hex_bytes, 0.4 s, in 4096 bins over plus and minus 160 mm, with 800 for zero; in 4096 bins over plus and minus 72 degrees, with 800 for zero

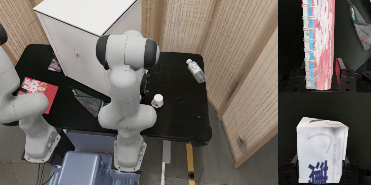R -7 1158 760, 0 100 0, 93 0 -38, 46. L -724 1112 761, 80 59 -7, 59 -81 -5, 35. Camera 1200, 0 83 56, 100 0 0

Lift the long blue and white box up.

7FE7D960D800800800EEF7F969A88A800800800983
